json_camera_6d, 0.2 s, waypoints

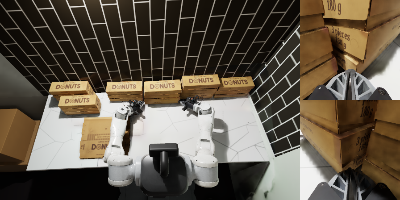R 253 9 1502, -65 -28 71, 67 -66 35, 0. L -59 23 1504, 63 -33 70, 71 61 -35, 0. Camera 1348, -2 -50 -87
{"right": {"position": [0.253, 0.009, 1.502], "rotation": [-0.365, -0.699, -0.615, 0.667, -0.657, 0.351], "gripper": 0.000}, "left": {"position": [-0.059, 0.023, 1.504], "rotation": [0.315, -0.719, -0.619, 0.707, 0.613, -0.352], "gripper": 0.000}}

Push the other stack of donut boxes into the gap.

{"right": {"position": [0.248, 0.025, 1.497], "rotation": [-0.339, -0.718, -0.608, 0.711, -0.618, 0.334], "gripper": 0.000}, "left": {"position": [-0.059, 0.036, 1.498], "rotation": [0.285, -0.740, -0.609, 0.755, 0.565, -0.332], "gripper": 0.000}}
